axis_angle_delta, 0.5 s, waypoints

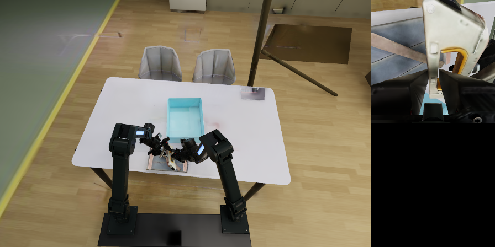R 331 42 102, 23 70 -68, 11 67 73, 14. L 356 72 122, -11 -66 -74, -27 74 -62, 42. Camera -152 -27 1216, 54 -1 -84, -1 -100 0

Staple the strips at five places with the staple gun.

right position: 0.0 0.0 0.0; gripper: 0.0
left position: -0.1 0.1 -0.2; rotation: 0.64 0.10 0.76 0.9; gripper: 0.0
